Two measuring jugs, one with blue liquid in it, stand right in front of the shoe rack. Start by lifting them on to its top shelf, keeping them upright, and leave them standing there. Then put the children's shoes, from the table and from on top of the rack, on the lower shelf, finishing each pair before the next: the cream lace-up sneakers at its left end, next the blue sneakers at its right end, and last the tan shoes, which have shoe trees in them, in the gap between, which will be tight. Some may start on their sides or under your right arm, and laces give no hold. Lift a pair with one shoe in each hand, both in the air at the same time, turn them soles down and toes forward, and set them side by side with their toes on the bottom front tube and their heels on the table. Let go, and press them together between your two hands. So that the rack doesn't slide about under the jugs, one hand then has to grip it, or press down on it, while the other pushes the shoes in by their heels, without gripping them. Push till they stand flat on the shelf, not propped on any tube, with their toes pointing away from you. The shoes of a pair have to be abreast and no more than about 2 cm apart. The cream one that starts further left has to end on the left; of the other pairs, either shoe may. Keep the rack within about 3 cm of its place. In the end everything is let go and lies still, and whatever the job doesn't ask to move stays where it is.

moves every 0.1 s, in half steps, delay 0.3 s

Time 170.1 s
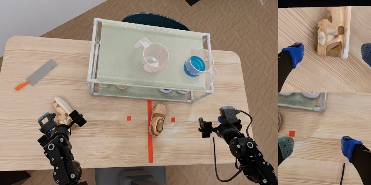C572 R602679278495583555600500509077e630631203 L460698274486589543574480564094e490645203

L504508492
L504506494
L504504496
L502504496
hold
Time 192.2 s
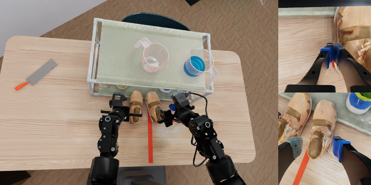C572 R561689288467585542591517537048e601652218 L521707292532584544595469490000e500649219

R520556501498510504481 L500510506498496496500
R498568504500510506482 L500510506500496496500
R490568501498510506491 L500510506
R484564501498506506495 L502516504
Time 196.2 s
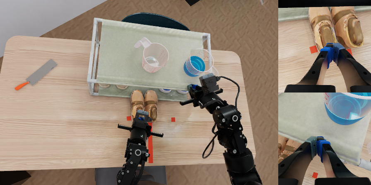C572 R576663307475569568594502533000e609648226 L535689278518573566598494480000e502648197

R502520506 L509510478504502502500
R502518504 L505510484504502504500
R502516504 L503510484
R502518502 L505508486504502504500
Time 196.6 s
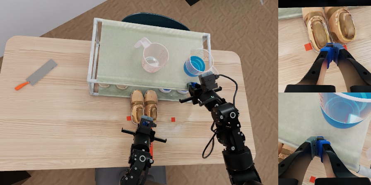C572 R576665309475568569595501533000e609648227 L539690275519570569597497477000e502647194

R502522500498500496500 L505508486
R502522500 L505508486502502504500
R500520496 L500506492
R500518492494500498500 L496504496
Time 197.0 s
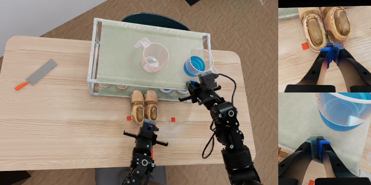C572 R577666311476566571595500532000e608648227 L541691272519568571597499475000e503646192

R500518492492500498500 L494504500
R501518490492500498500 L494504500
R501516490494500498500 L494504500
R501518490494500498500 L494502500
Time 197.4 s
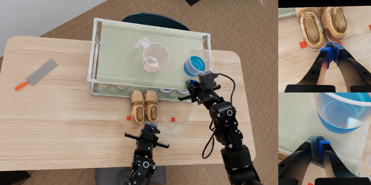C572 R577667312476565572595500532000e608648227 L542691271519568571596500474000e503646191

R501516490494500498500 L494502500
R500516492494500498500 L496502500
R500516492494500500500
R500516492494500500500
R500516492494500498500
R500516492494500498500
R500514492494500500500
R500514492494500500500
R500518492494500498500 L492524494490492497500
R502520492494500498500 L485546489480484497500
R501522490494500500500 L479562487474478497500
R501524490494500500500 L481564489474476497500
R503524490492500498500 L480564493474476497500
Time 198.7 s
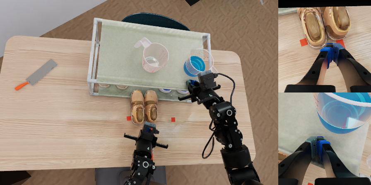C572 R577667312476565572595499532000e608648227 L540694270517571569597499477000e503646191

R503524488492500498500 L482564497474478495500
R503524488490500497500 L489542521484484497500
R503524488490500497500 L496520544494492498500e499516552
R503524488490500497500 L503500554e491512552
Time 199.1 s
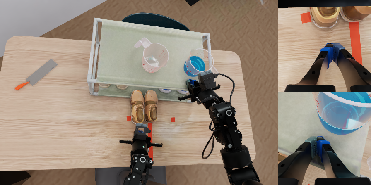C572 R577667312476564573595500532000e608648227 L536708266508582556600495493000e507648193

R503524488490500497500 L503492554
R503524488490500497500 L495488552
R503524488492500498500 L497484552
R503524488490500497500 L495482554
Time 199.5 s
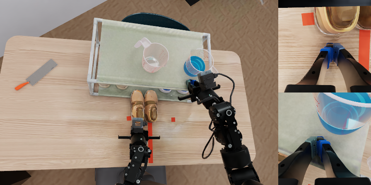C572 R577667312476564573595500532000e608648227 L534713273506585552600493499000e509650201

R503524488490500497500 L495478560506502500500
R503524488490500497500 L493476562506502500500e485500547
R503524488490500497500 L493476562506502498500e483498549
R503524488490500497500 L495484518506502500500
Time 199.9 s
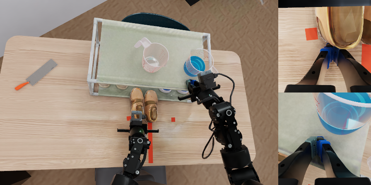C572 R576667312476564573595500532000e608648227 L533713278506587549600494498000e508651207

R503524488490500497500 L499494474506500502500
R503524488490500497500 L515510441498502500500
R503524488490500497500 L526524429488504499500
R503524488490500497500 L543516450480504499500
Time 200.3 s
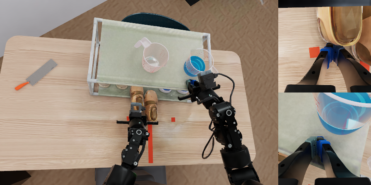C572 R576667312476564573595500532000e608648227 L533709284506585553600494499000e507651211

R503524488490500497500 L560506469472504499500
R503524488490500497500 L575498492476506495500
R503524488490500497500 L577494512482506495500
R503524488490500497500 L549492527492502498500
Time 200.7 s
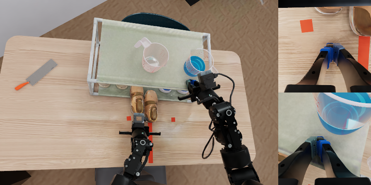C572 R576667312476564573595500532000e608648227 L537713272506590542600495498000e508651207

R503524488490500497500 L526488541
R503524488490500497500 L505484554512500499500
R503524488490500497500 L497482560520500499500e493498528
R503524488490500497500 L497478564524500497500e491498526
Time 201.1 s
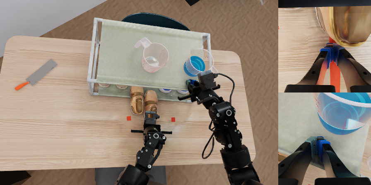C572 R576667312476564573595500532000e608648227 L548713273508595531600492496000e514652213

R503524488490500497500 L494476568526500499500
R503524488490500497500 L489470527522502501500
R503524488490500497500 L491464489518504501500
R503524488490500497500 L485458475522506501500
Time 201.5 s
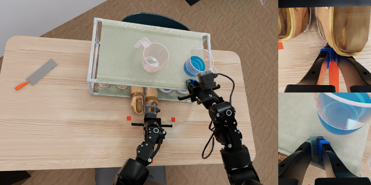C572 R576667312476564573595500532000e608648227 L548712282509591541600492496000e513652217

R503524488490500497500 L484462471524506503500
R503524488490500497500 L487476481516504503500
R503524488490500497500 L491478485512506503500
R503524488490500497500 L488472493516506503500
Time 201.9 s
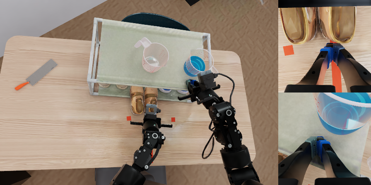C572 R576667312476564573595500532000e608648227 L545702283509582557600494492000e509651212

R503524488490500497500 L490470497518506501500
R503524488490500497500 L490478495514504503500
R503524488490500497500 L492482498512504503500e499496476
R503524488490500497500 L494482498512504501500e503496476
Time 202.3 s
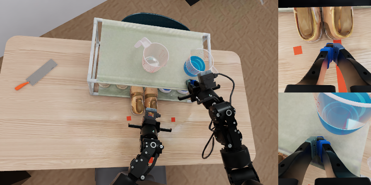C572 R576667312476564573595500532000e608648227 L543697281510576565599496489000e505651206

R503524488490500497500 L492486498508500500500
R503524488490500497500 L498484498508502500500
R503524488490500497500 L496482502510504501500
R503524488490500497500 L496486502508504500500
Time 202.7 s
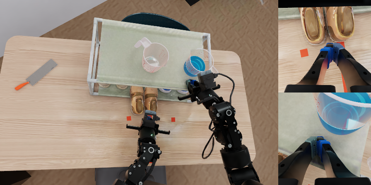C572 R576667312476564573595500532000e608648227 L542695281510571570599499487000e504650203

R503524488490500497500 L496494500
R503524488490500497500 L498496500e504500492
R503524488490500497500 Le506500492
R503524488490500497500
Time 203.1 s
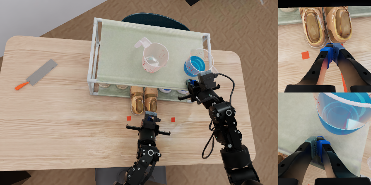C572 R576667312476564573595500532000e608648227 L542692281511567573599500485000e503649202

R503524488490500497500 L504496500
R503524488490500497500 L504496502
R503524488490500497500
R503524488490500497500
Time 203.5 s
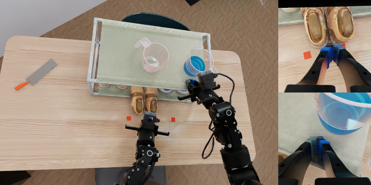C572 R576667312476564573595500532000e608648227 L541692281511567573599501485000e504649201

R503524488490500497500
R503524488490500497500
R503524488490500497500
R503524488490500497500
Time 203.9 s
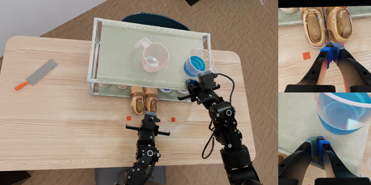C572 R576667312476564573595500532000e608648227 L541692281511567574599501484000e504649201

R503524488490500497500
R503524488490500497500 L488528495496492500500
R503524488490500497500 L479556489490484499500
R503524488490500497500 L483552487490486499500
R503524488490500497500 L485554487490486499500
R503524488490500497500 L480562491490484497500
R503524488490500497500 L473578487484480499500
R503524488490500497500 L482546495492488500500
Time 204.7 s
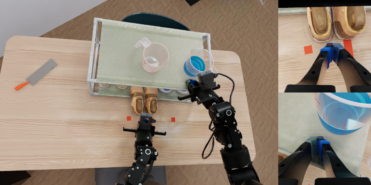C572 R576667312476564573595500532000e608648227 L538699280506569572600500492000e506650201

R503524488490500497500 L495524520496494500500
R503524488490500497500 L496516540
R503524488490500497500 L497506548
R503524488490500497500 L498496546
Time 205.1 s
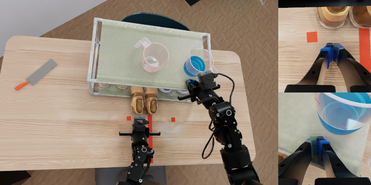C572 R576667312476564573595500532000e608648227 L534711278499575566600500501000e510651202

R503524488490500497500 L495482548502506498500
R503524488490500497500 L489476548502512500500
R505524488490500497500 L481470555506514502500e462496542
R503524488490500497500 L477466561508512502500e462494546
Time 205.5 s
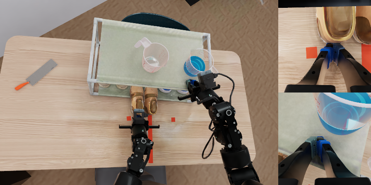C572 R576667312476564573595500532000e608648227 L535712285501576565600498500000e510651209

R503524488490500495500 L481472561506512502500
R505524488490500497500 L485480561506510502500
R503524488490500497500 L491496512504504502500
R505524488490500497500 L496506464
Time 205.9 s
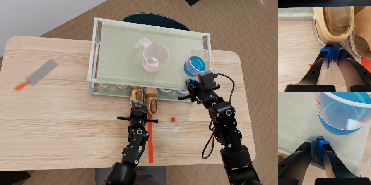C572 R576667312476564573595500532000e608648227 L533708293507576565600498492000e507651215

R503524488490500497500 L512522431498500502500
R505524488490500497500 L520536417492502502500
R505524488490500497500 L517530439494500500500
R505524488490500495500 L536520456490498499500
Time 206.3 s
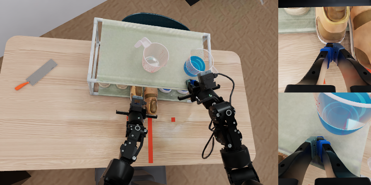C572 R576667312476564573595500532000e608648227 L532707295508573568599498490000e505651216

R505524488490500495500 L554516463486494501500
R503524488490500497500 L579508476484496497500
R503524488490500497500 L583506488484496497500
R503524488490500497500 L553498515492498498500
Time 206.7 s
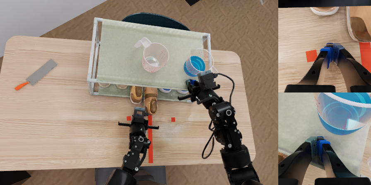C572 R576667312476564573595500532000e608648227 L536711284505577564600500492000e507651210

R503524488490500497500 L526490535
R503524488490500497500 L504482546506502500500
R503524488490500497500 L498478546506504500500e488498535
R503524488490500497500 L495472552510502501500e486496537
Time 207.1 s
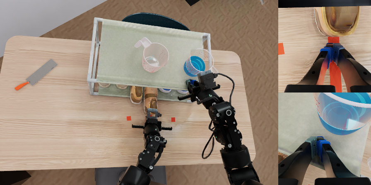C572 R576667312476564573595500532000e608648227 L549712284506581558600497494000e515652214

R503524488490500497500 L495468560514502501500
R503524488490500497500 L491476560514502503500
R505524488490500497500 L493484558512502501500
R505524488490500497500 L491478518510500501500
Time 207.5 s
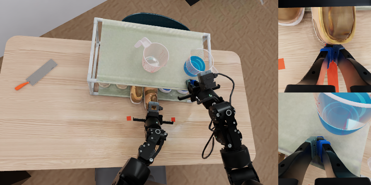C572 R576667312476564573595500532000e608648227 L549709290507581559600496493000e515651219

R505524488490500495500 L485468481510498501500
R505524488490500495500 L482458465516500501500
R503524488490500497500 L472468460516502503500
R503524486490500497500 L476472469514502503500
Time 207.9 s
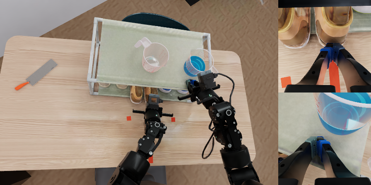C572 R576667312476564573595500532000e608648227 L548704297508575565600497492000e514651222

R503524486490500497500 L477476477512502503500
R503524488490500497500 L483478485510502503500
R503524488490500497500 L485482489508500502500
R503524488490500497500 L488486491506500502500
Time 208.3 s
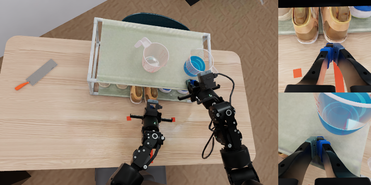C572 R576667312476564573595500532000e608648227 L544695292508567574600498491000e507651213

R503524486490500497500 L490490491506500502500e501500478
R503524488490500497500 L490490493506500502500e503500476
R505524488490500497500 L488492491504498500500
R503524488490500497500 L496488494504500498500
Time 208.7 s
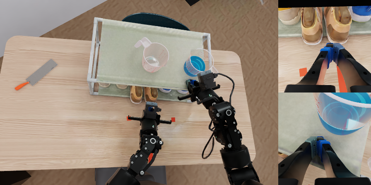C572 R576667312476564573595500532000e608648227 L543692291508563577600499490000e505651211

R505524488490500495500 L494490496504502500500
R505524488490500495500 L494496496
R503524486490500497500 L494502498e503500490
R503524486490500497500 L496504498e506500492
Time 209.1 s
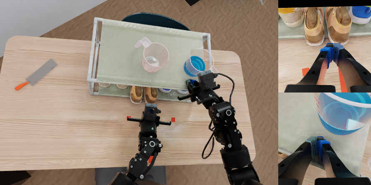C572 R576667312476564573595500532000e608648227 L542689290508560579600499490000e505651208

R503524488490500497500 L496504498
R503524488490500497500 L500502496
R503524486490500497500
R503524488490500497500
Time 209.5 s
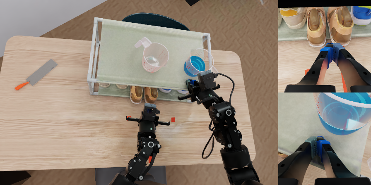C572 R576667312476564573595500532000e608648227 L541689291508559580599501490000e505651207

R503524488490500497500
R503524486490500497500
R505524486490500497500
R505524488490500497500
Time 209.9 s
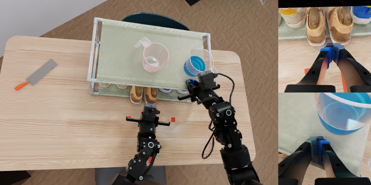C572 R576667312476564573595500532000e608648227 L541689290508560580599501490000e506651207

R505524488490500495500
R505524488490500495500
R503524486490500497500 L512528501492496502500
R503524486490500497500 L524556499482494501500
R503524488490500497500 L522544501486496501500
R503524488490500497500 L526538507488496499500
R503524486490500497500 L530552508484494501500
R503524486490500497500 L536566506478494501500
R505524488490500497500 L529542528488496499500
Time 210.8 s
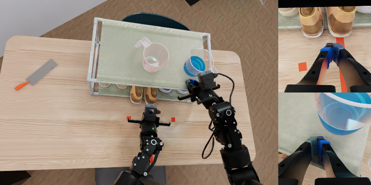C572 R576667312476564573595500532000e608648227 L543698289505567574600501493000e510651209

R505524488490500497500 L520520547496498500500
R505524488490500495500 L509500555
R505524488490500495500 L505490550
R503524486490500497500 L501482556502504498500
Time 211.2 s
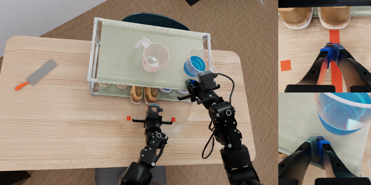C572 R576667312476564573595500532000e608648227 L548709292501575566600502496000e518651217

R503524486490500497500 L495478562500510500500e483488557
R503524486490500497500 L490476576502508500500e486482569
R503524488490500497500 L490476584506506504500
R503524486490500497500 L494480580506500504500
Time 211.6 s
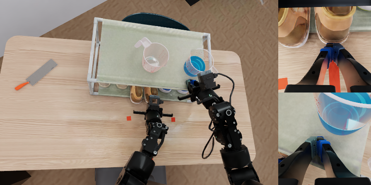C572 R576667312476564573595500532000e608648227 L549709299504577563600500494000e520650226

R503524488490500497500 L506478574504498500500
R503524488490500497500 L509482522
R505524486490500497500 L499486474506498500500
R505524488490500497500 L498502458
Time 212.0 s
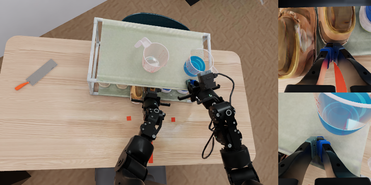C572 R576667312476564573595500532000e608648227 L547708311504578563600502491000e519647234

R505524488490500495500 L483528437e464518458
R505524488490500495500 L480524433500500502500e458518452
R503524486490500497500 L478524423
R503524486490500497500 L458524430506496500500
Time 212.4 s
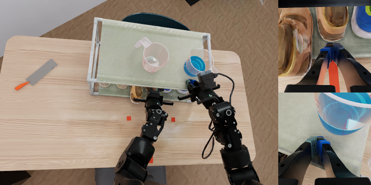C572 R576667312476564573595500532000e608648227 L548705308505575566600500492000e518648232

R503524488490500497500 L443516443514492499500
R503524488490500497500 L427510470516490499500
R503524486490500497500 L422506492516490501500
R505524488490500497500 L447500517510494501500
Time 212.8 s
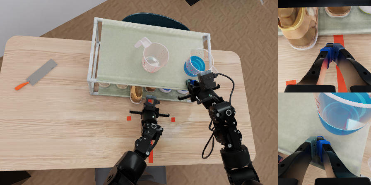C572 R576667312476564573595500532000e608648227 L544708297505571570600500493000e511651223

R503524488490500497500 L478498529
R505524488490500495500 L489492548502506500500
R505524488490500497500 L489482563506514500500
R503524486490500497500 L486484575508510502500
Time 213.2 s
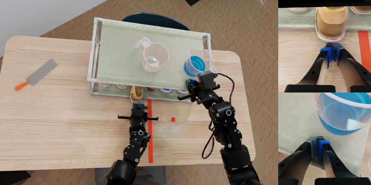C572 R576667312476564573595500532000e608648227 L532709296501565576600500498000e506651219

R505524486490500497500 L486486583512504503500
R505524488490500497500 L494490580510498501500
R505524488490500495500 L508486575508496498500
R500500500490500495500 L511474523506496498500
